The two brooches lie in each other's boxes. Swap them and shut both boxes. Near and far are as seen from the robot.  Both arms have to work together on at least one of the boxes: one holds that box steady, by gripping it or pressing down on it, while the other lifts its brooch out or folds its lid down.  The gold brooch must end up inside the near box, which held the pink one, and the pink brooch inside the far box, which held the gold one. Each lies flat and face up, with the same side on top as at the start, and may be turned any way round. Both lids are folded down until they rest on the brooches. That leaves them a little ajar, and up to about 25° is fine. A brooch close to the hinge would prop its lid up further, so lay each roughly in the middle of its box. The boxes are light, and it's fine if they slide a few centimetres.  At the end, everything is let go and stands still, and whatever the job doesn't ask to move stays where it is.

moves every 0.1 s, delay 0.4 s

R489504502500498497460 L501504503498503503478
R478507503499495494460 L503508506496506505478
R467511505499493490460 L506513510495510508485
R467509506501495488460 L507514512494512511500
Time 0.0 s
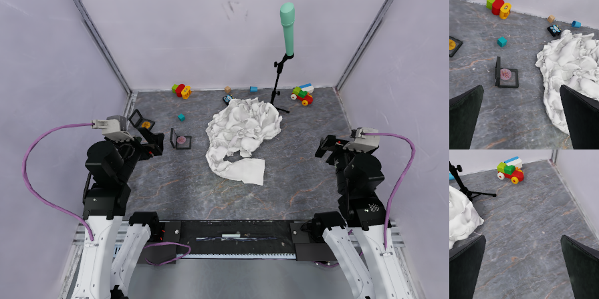C560 R587647342522513597597504477086 L434640346511521597596472495086

R471508507502498487460 L508511511495514512500
R472506507503500487474 L508508511496515512500
R472503508504500488500 L507504510497515512500
R470502508505500488500 L508500511499516512500
R482499507505502492500 L507491508502513510500
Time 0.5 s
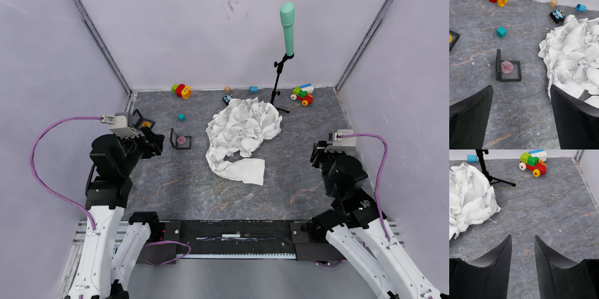C560 R573653344507515599600495493014 L435647350516531594597477490065

R480499507505501493500 L507491509502513510500
R477498507505499493500 L506490509502513510500
R468501508504497491500 L507493512500514511500
R473502506503497492500 L506493509501512509500
R474502506503497493500 L507495509500513509500
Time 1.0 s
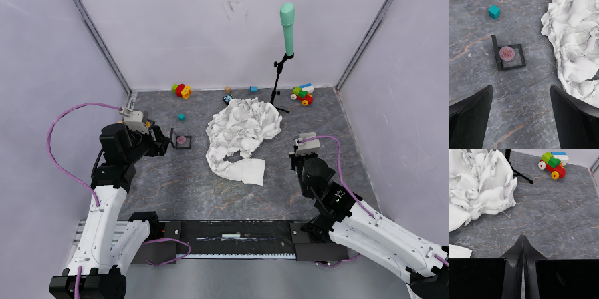C560 R558659346500516599597478503000 L437656353526544586597487478065

R472499506504497493500 L507494509500513510500
R464499507504495493500 L509495513499515511500
R471497506504496495500 L508494510501513508500
R470495508504496495500 L510496509500514508500
R466488509505495496500 L510496509500515509500
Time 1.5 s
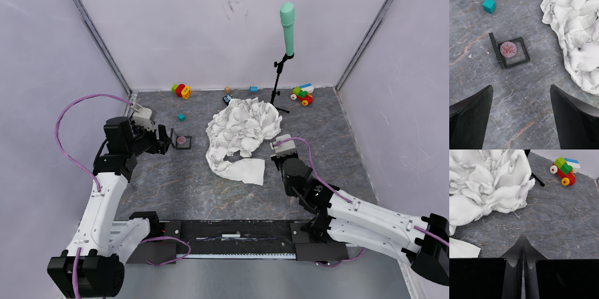C560 R546664348495518598593464511000 L438660357530552580594495468065

R456488510506494496500 L511497512499516510500
R465488509505495497500 L511495510500514508500
R465489508505495497500 L511496509499514508500
R463488509504494497500 L511497509499515508500
R452491510504492495500 L511499512498516509500
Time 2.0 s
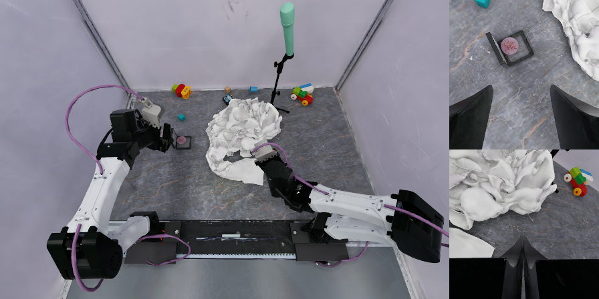C560 R534671349488521597585451521000 L439664360533561572590502457065

R461492508503494496500 L510498509499513507500
R461494507503493496500 L510498509499514508500
R460493508503493496500 L510498510499514508500
R451495509502491494500 L510499513498515510500
R460494507502492496500 L508499510498512508500
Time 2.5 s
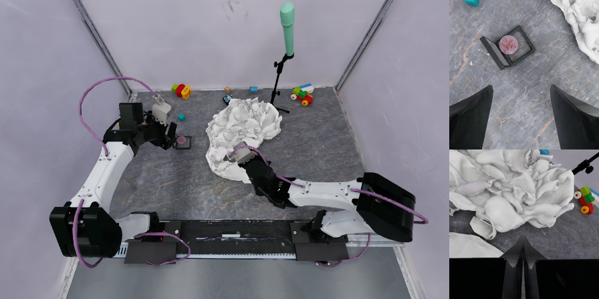C560 R520675351482523596576441528000 L441669364536569563583508444065

R460495506502492495500 L507500509498512509500
R459497506502492494500 L506500510498513509500
R450500508502491492500 L507502513497514510500
R460499506501492494500 L506500510498512508500
R462500506501492493500 L506502508497512509500
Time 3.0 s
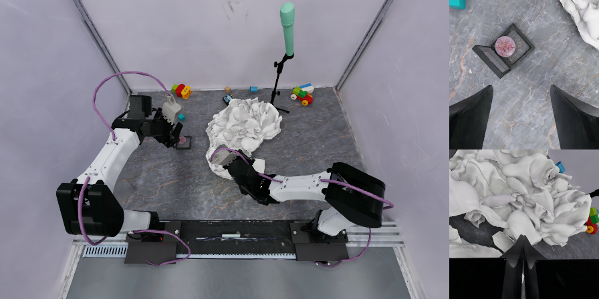C560 R507678353475526593565433536000 L443673367537576553574510433065

R461500506501492492500 L506501508497513510500
R452502507501490490500 L508502512496514511500
R461502504500492492500 L506502509497512509500
R463504503500492491500 L505503507496512509500
R461503504500491491500 L504503507496512509500
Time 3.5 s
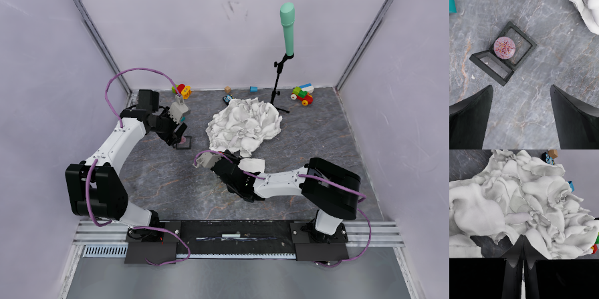C560 R493682356469529591554427542000 L444678371535583543564513424065

R453505506500490489500 L506503511495514511500
R463504504500492491500 L506502508496512508500
R465507505500492490500 L506504507495513509500
R464508507500492490500 L505505507494513510500
R460508510500491490500 L506505510494514511500
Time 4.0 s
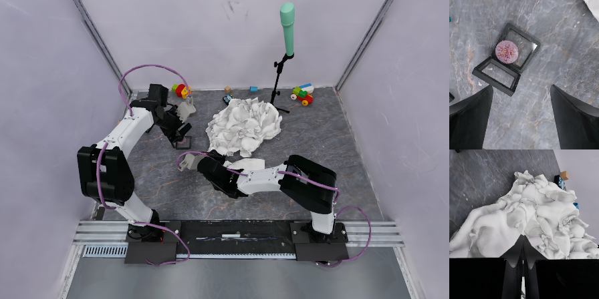C560 R479686358464534587541422547000 L445682375531589533552514416065

R460514515499491490500 L508510511492517513500
R465518518499491489500 L507514510491519515500
R475512515500493492500 L505508506493515512500
R482514519500494493500 L503509504492515512500
R488512523500496494500 L501507502492515512500
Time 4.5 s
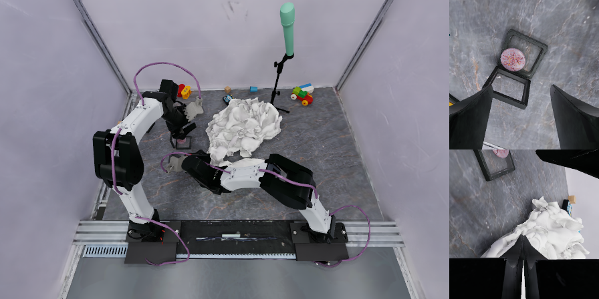C560 R464692360459540582525418552000 L447687380525594523538512408065

R486508527501497496500 L502506506493515512500
R489506524501497497500 L501511502492514511500
R491503518501498498500 L498511497492513510500
R492499514501498499500 L496509495493511509500
R491495513 L496505496494510508500
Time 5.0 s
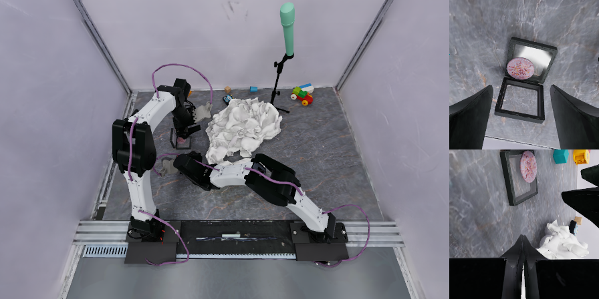C560 R455701365456546577511417555000 L449694385514598512521509403065

R493494512 L499502498496509506500
R495493511 L500501498496508505500
R497493510 L500501497496507505500
R498492509 L500502497496507505500
R498492509 L500502497496507504500
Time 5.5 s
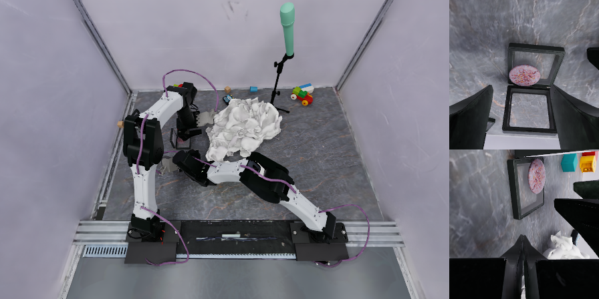C560 R453705369456548576505417556000 L447700386504600503509503400065

R498491509 L501499496497506503500
R498491509 L502496496498505502500
R498492508 L502494496498504502500
R499495506 L503494496498503501500
R499499502 L503494496498503501500
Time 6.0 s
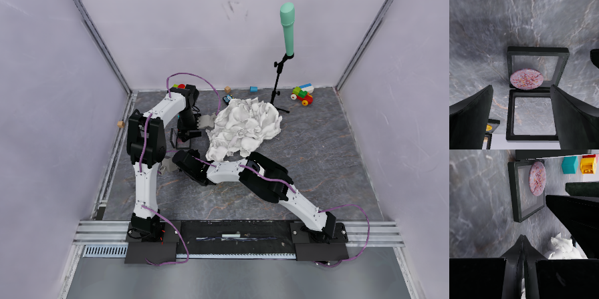C560 R452706369456548576505417556000 L446704386500600501504501400065

L503494496498503501500
L503494497498503501500
L502495498
L500498498
R499498499 L499501498
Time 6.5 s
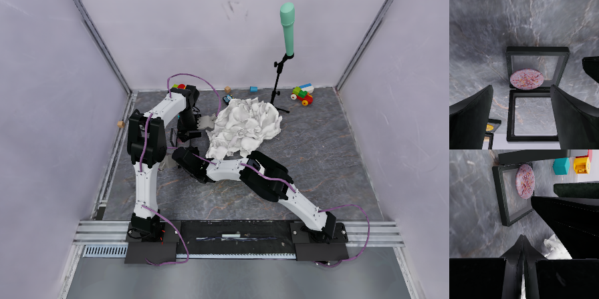C560 R452703372456546577507417555000 L446704386499600500502500400065

L499502498
hold
hold
hold
hold
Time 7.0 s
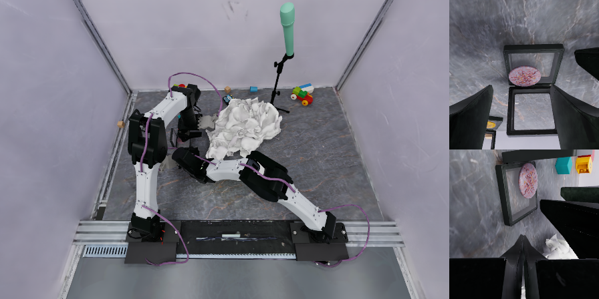C560 R452704372456547576507417555000 L447702385498600499500499400065

hold
R495500506500500499500 L493504499501499500500
R490501513 L486507498502498500500
R487504517 L482510498502498500500
R491511518 L482508499503498499500
R500517512498500497500 L485502504505498498500
R504515509 L490500503505498498500
R506512505 L495498503505499498500
R504511502 L497498504505499498500
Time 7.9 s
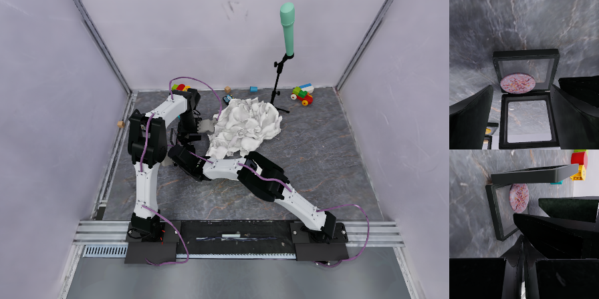C560 R447702374455545577508416554000 L445707383497600496500496400065

R504509501 L497495503504499498500
R504511501 L497496502504499498500
R505513500 L497499501503499498500
R505514500 L496500501503499498500
R506516499 L496502500503499499500
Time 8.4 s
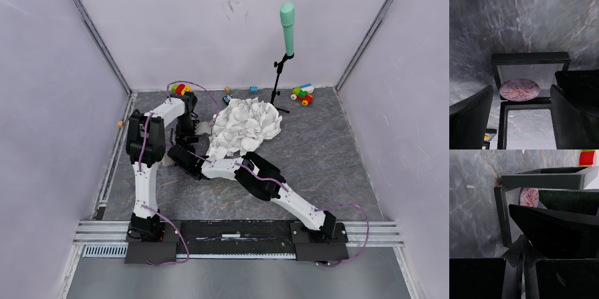C560 R447706376456547576506417555000 L442711384497600498501498400064

R506519498 L496505500502499499500
R506519497 L496506500
R506518498 L496506500
R506516498 L496506500
R506514498 L496506500
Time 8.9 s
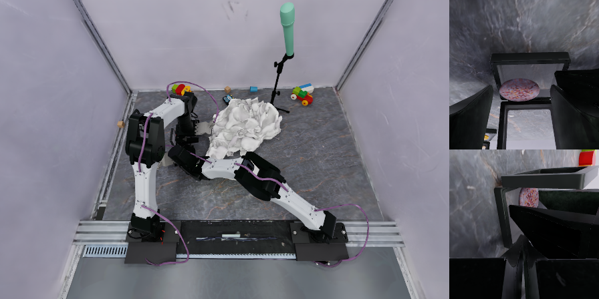C560 R447707376456546577507416554000 L442711384497600499501499400064

R506514498 L496506500
R506514498 L496506500
R505513498 L496506500
R506513498498499497500 L496506500
R506513498498499496500 L496506500
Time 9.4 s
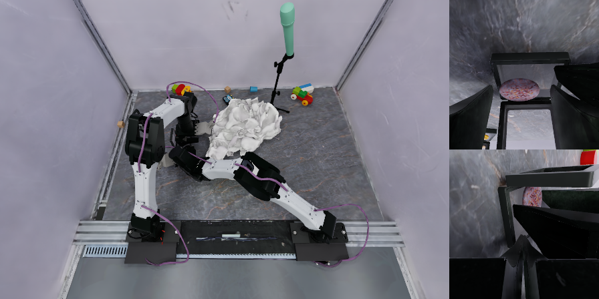C560 R447708376455546577507416554000 L442711384497600499501499400064

R506513497497499496500 L496506500
R506512497497500496500 L496506500
R506512497497500496500 L496506500
R506512498497500496500 L496506500
R506512498497500496500 L496506500502499499464
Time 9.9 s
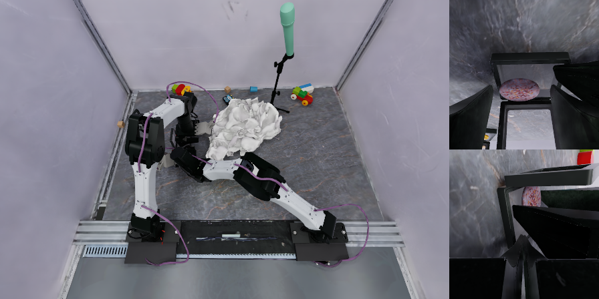C560 R447708376454543578509415552000 L442711384497600499501499400064

R506512498497500496500 L496506500502499499464
R506512498497500496500 L496506503503499499473
R506512498497500496500 L497507497500498498487
R506512498497500496500 L497507496499498498486
R505511498497500496500 L497506496499498498486
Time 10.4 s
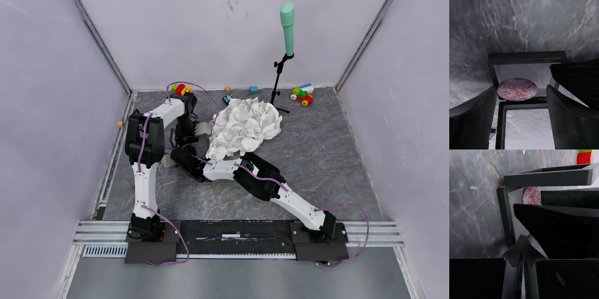C560 R447708376454543578509415552000 L442710384497600499500499400049

R505510498497500496500 L500496500501498498490
R505510498497500496500 L503486504502498498490
R505510498497500497500 L506472499500498499490
R505510498497500497500 L510458496499497499490
R505511498497500497500 L503442486499493499490
R505511498497500496500 L497432475498490499490
R505510498497500497500 L480429467498486499490
R505510498497500497500 L466423469501483498490
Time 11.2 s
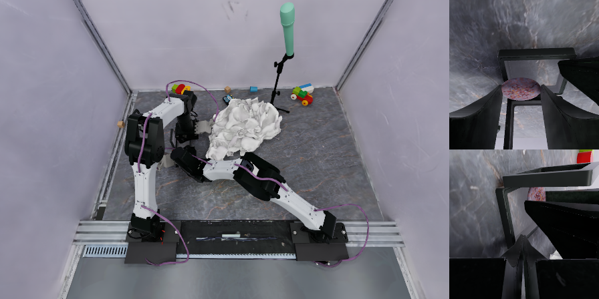C560 R447708376454543578509415552000 L442708385497600501500501400043

R505510498497500497500 L471440477503486498490
R505511498497500496500 L463459483502487498490
R505510498497500497500 L461476487501489498490
R505510498497500497500 L456484489501489498490
R505510498497500497500 L465485491502491498490
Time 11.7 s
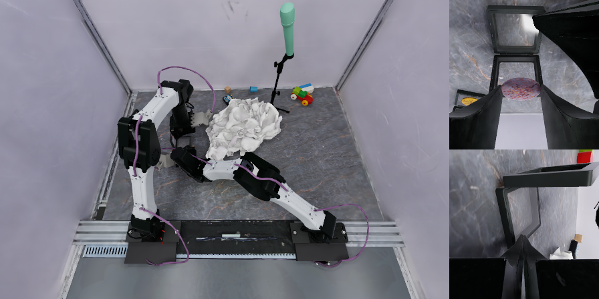C560 R447708376454543578509415552000 L439689379496600498509498400043

R505510498497500497500 L464486491502492498490
R505510498497500497500 L464488490502494498490
R505510498497500497500 L459490490502494498490
R505510498497500497500 L465490490502495498490
R505510498497500497500 L465496494503494498490
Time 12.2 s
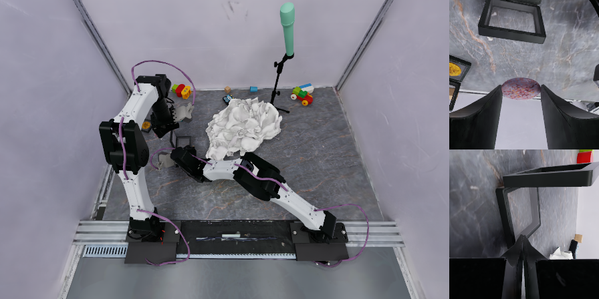C560 R447708376454543578509415552000 L424683377497600497524498403043

R505510498497500497500 L468502497503494498490
R505510498497500497500 L464508499503493498490
R505510498497500497500 L471506501504494498490
R505510498497500497500 L473517505503493498490
R505510498497500497500 L478528508502494498490
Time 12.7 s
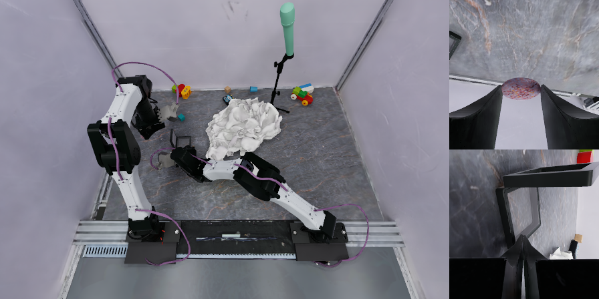C560 R447708376454543578509415552000 L410684375497600496532497405043

R505510498497500497500 L477538510501493498490
R505510498497500497500 L481533508500494498490
R505510498497500497500 L479533508501493498490
R505510498497500497500 L480532510503492498490
R505510498497500497500 L482530510503493498490
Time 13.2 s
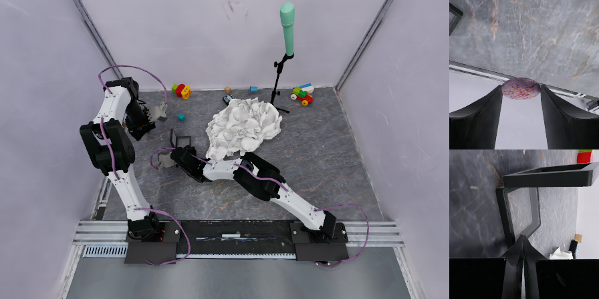C560 R447708376454543578509415552000 L399688376497600498540500408043

R505510498497500497500 L486532507502492498490
R505510498497500497500 L491530504502492498490
R505510498497500497500 L495526502502493498490
R505510498497500497500 L497521501502494498490
R505510498497500497500 L497518501502494498490
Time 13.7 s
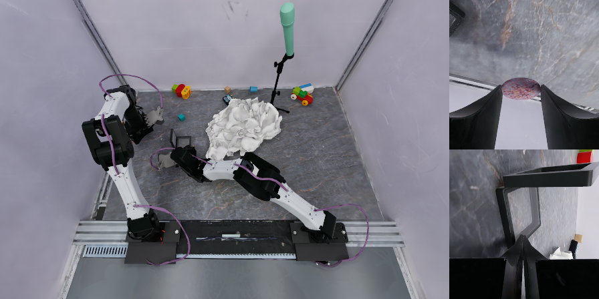C560 R447708376454543578509415552000 L392700379497600497545499411043

R505510498497500497500 L498513500502495498490
R505510498497500497500 L498513498502495498490
R505510498497500497500 L498513497501496498490
R505510498497500497500 L499513497501496498490
R505510498497500496500 L498513498501496498490
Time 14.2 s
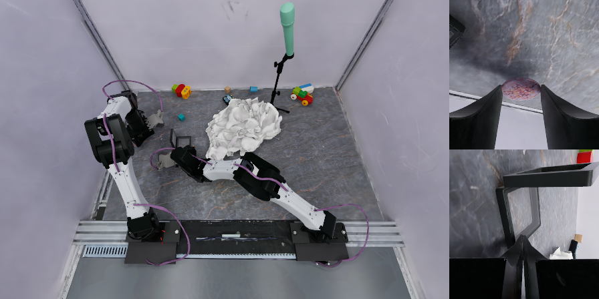C560 R447708376454543578509415552000 L391708380497600497548499412043

R505510498497500497500 L498514497501496498490
R505510498497500497500 L498513497501496498490
R505510498497500497500 L499511497501496498490
R505510498497500497500 L499507497501496498490
R505510498497500497500 L498506497501496498490
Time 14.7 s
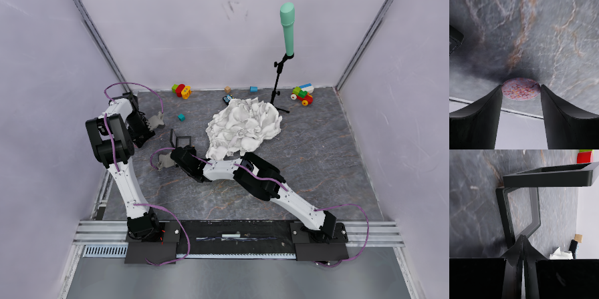C560 R447708376454543578509415552000 L390711381497600498549500413043

R505511498497500497500 L499505496500496498490
R505510498497500497500 L499505496500496498490
R505510498497500497500 L499504496500497498490
R505510498497500497500 L499504497500498498490
R505510498497500497500 L499504497
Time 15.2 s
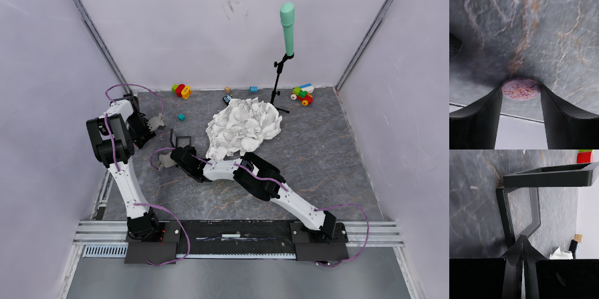C560 R447708376454543578509415552000 L390713381497600499549500413043

R504496496499500498500 L500502498500499499514
R503482495500500499500 L500500500500499500510
R505474491 L499490505503499501530
R506466488 L499480507504499501522
R509453480501500502500 L501467507502502500506
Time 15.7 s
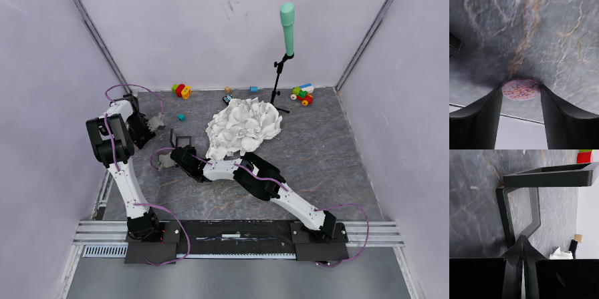C560 R447708376454543578509415552000 L390713380497600499550500414043

R509438475502501506500 L504455507499506500492
R512430473504504513500 L506455515500511500493
R499428482506504517500 L505468510499510500500
R503432483508508521500 L509482510497514500500
R507439485508510523500 L512491511496517500500
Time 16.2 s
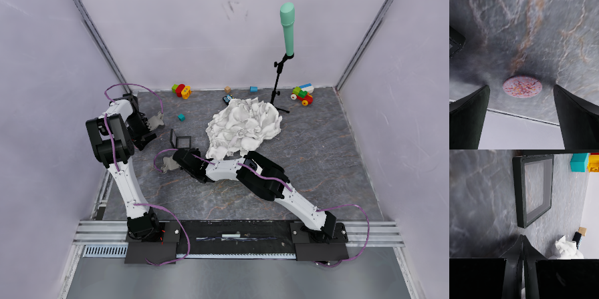C560 R455710372460552575500418557000 L390711381497600499551501414069

R520442485508513524500 L513490519497520501500
R521435488509514528500 L513487523498521502500
R519426494511514531500 L512484524499522502500
R519423498512515533500 L510484523499522502500
R520425500513514533500 L510485520498522503500
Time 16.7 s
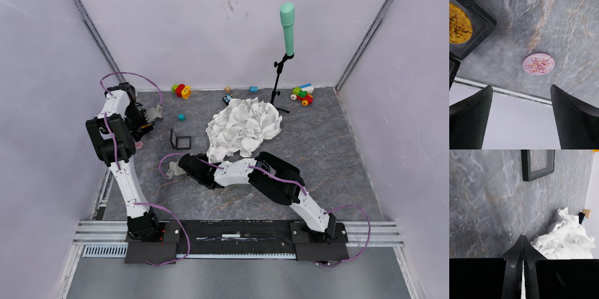C560 R465705362463555575503420560000 L390702387497600500541502409065

R522429500512514532500 L509485519497522503500
R525433501512514531540 L510486519498522504500
R526434501511515531540 L511487518499523504500
R524435502511514531532 L511488516500522504500
R514441505511512527500 L508489511500517503500
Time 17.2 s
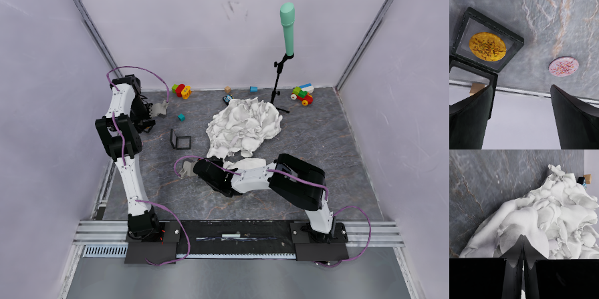C560 R481697356466548581522420556000 L393698397496600502520503402065

R512445507511511526500 L504495509499515503500
R511449508510511524500 L502501506498514503500
R514452506509510522500 L501505506497514503500
R511450507509509522500 L501505505497513503500
R507451507510508521500 L501502506499511502500
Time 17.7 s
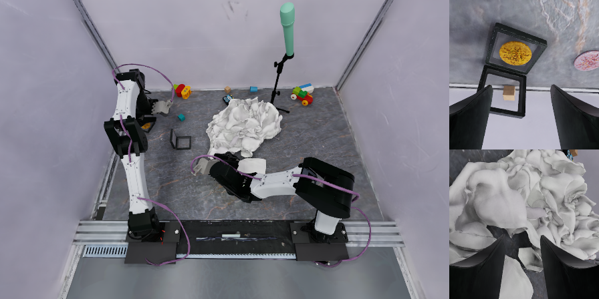C560 R494689353468540586541424550039 L395696405494600505499505400065

R502454507510507520500 L501499503499509502500
R501457507509507518500 L501497503499508502500
R501458507509507518500 L500500502499508502500
R502457507509507518500 L499502502499508502500
R503457507509507518500 L499504501498508502500
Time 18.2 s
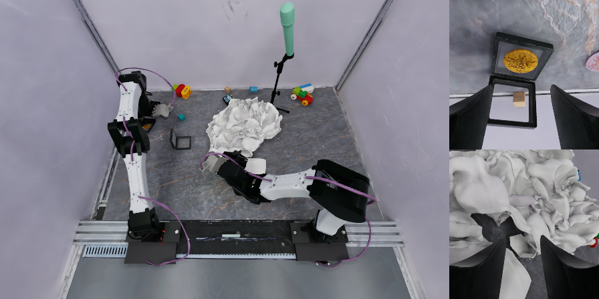C560 R501686352471536589550427546039 L395700407494600503488502401065

R502457507509507518500 L498502502499507502500
R499458508509506517500 L498498503501505502500
R496460508509505516500 L498498503501504502500
R494461508509504515500 L499497502501503502500
R494462508508504515500 L499493503501503502500
